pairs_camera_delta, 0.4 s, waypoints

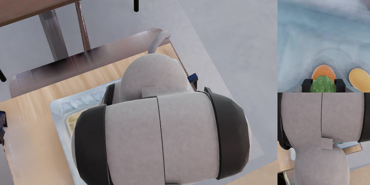R 47 73 1116, 0 43 90, 80 -55 26, 28. Camera 1107, 0 -43 -90

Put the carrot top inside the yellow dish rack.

position x=+0 y=-8 z=-19 rotation rx=-0.5 ry=+0.1 rz=+0.0 grip=-4
